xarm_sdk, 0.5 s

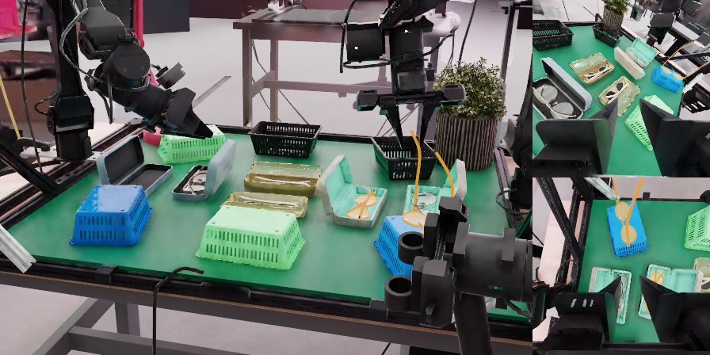R -87 -243 151, -39 -14 -91, -15 99 -9, 26. L -163 106 160, 37 -74 -56, -73 -60 32, 30. Camera -1178 -266 485, 91 23 -35, 25 -97 0
right.set_servo_cartesian([-87.3, -242.6, 151.1, -174.5, -24.1, -173.7])
right.set_gripper_position(285)
left.set_servo_cartesian([-162.9, 105.8, 160.3, 150.0, -49.9, -26.6])
left.set_gripper_position(325)

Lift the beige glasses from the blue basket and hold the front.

right.set_servo_cartesian([-126.3, -240.5, 173.4, -177.6, -33.6, -166.7])
right.set_gripper_position(295)
left.set_servo_cartesian([-162.7, 105.7, 160.4, 150.0, -49.9, -26.5])
left.set_gripper_position(321)
